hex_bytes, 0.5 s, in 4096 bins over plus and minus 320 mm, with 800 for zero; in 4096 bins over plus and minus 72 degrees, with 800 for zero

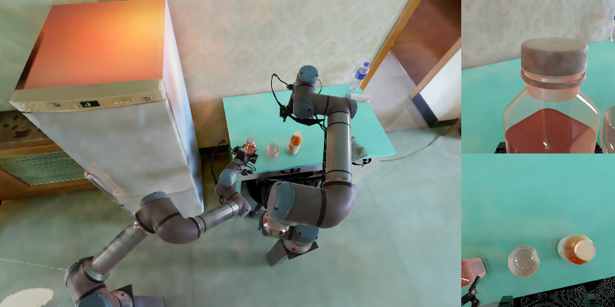R 294 968 752, 1 100 7, 100 0 -7, 62. L 111 1240 753, 42 41 81, 89 1 -46, 68. Camera 1331, 0 86 50, 100 0 0

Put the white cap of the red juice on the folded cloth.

8008008008008008004AA80A8007FA800800800AC4
